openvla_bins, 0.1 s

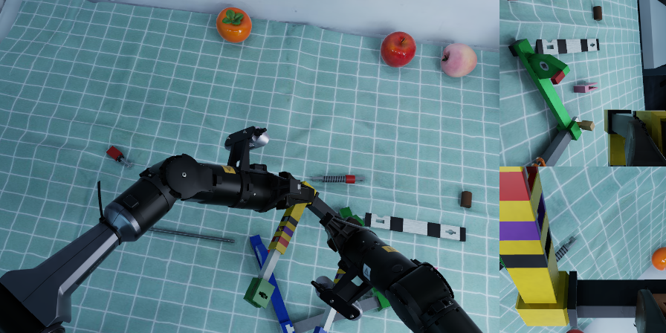R 135 97 832, -29 -28 91, -70 -59 -41, 16. L 79 45 826, 82 12 56, 57 -14 -81, 26. Camera 1022, 0 -42 -91

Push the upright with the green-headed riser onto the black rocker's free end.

128 128 128 128 128 128 0 128 128 128 128 128 128 0
